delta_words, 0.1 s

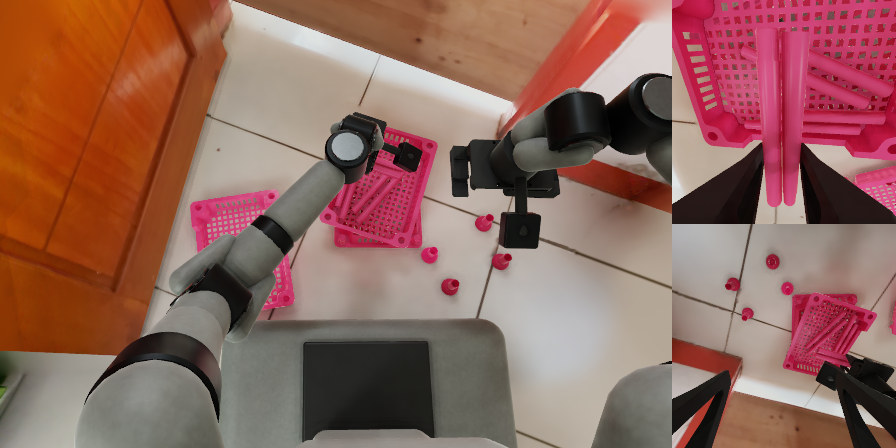R 227 606 243, -1 100 2, -100 -1 1, 89. L 60 819 393, 4 99 12, -34 13 -93, 30. Camera 942, 1 95 30, 100 -1 0

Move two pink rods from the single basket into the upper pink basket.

R close 1 L right 31 away 8 cw 2 tipright 1 close 30
